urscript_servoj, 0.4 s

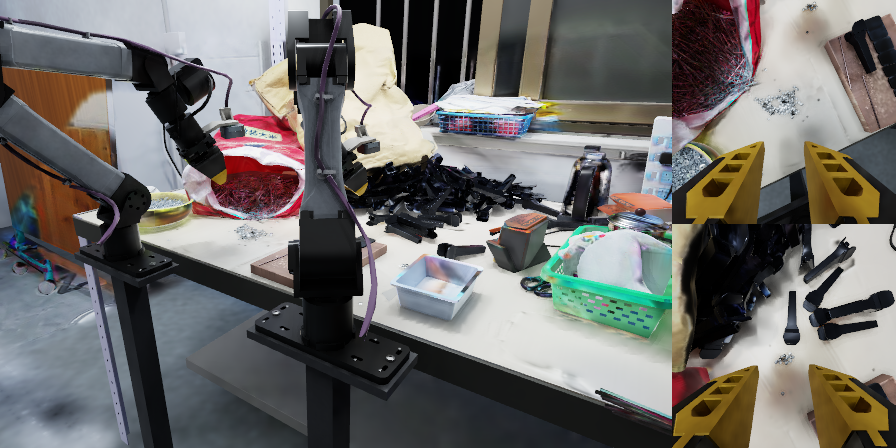R joints 38 125 101 -50 30 62, 428 2 93, 50 -24 -83, -47 -88 -2, 46. L joints -5 46 39 -55 10 18, 194 184 140, 45 -21 -87, -44 -90 0, 35. Camera -377 -501 337, 78 53 -33, 57 -82 0
servoj([0.6647, 2.1789, 1.7688, -0.8775, 0.5221, 1.0867]) # right
rq_move(128) # right
servoj([-0.0891, 0.8017, 0.6848, -0.9653, 0.1767, 0.3183]) # left
rq_move(159) # left

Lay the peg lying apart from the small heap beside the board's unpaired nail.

servoj([0.6202, 2.2540, 1.7550, -0.8008, 0.5622, 1.0702]) # right
rq_move(130) # right
servoj([-0.0891, 0.8010, 0.6848, -0.9732, 0.1881, 0.3204]) # left
rq_move(156) # left
